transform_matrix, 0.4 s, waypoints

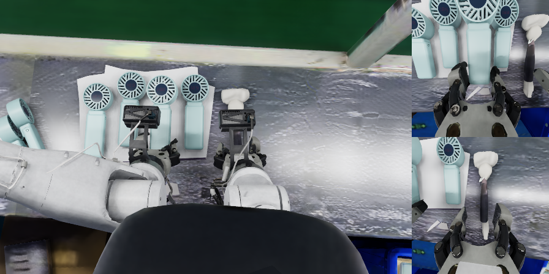R 330 -56 76, 55 11 -82, 10 -99 -6, 61. L 326 110 76, 54 -5 -84, 2 -100 8, 48. Camera 185 2 1029, 17 1 -99, 5 -100 0
right matrix: 0.826 0.101 0.555 0.330 0.048 -0.993 0.109 -0.056 0.562 -0.064 -0.825 0.076; gripper: 0.061
left matrix: 0.839 0.023 0.544 0.326 0.062 -0.997 -0.053 0.110 0.541 0.078 -0.838 0.076; gripper: 0.048

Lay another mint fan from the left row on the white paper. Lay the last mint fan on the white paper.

right matrix: 0.835 0.091 0.543 0.319 0.057 -0.995 0.079 -0.060 0.548 -0.035 -0.836 0.065; gripper: 0.060
left matrix: 0.834 0.023 0.551 0.326 0.033 -0.999 -0.007 0.111 0.550 0.024 -0.835 0.068; gripper: 0.004
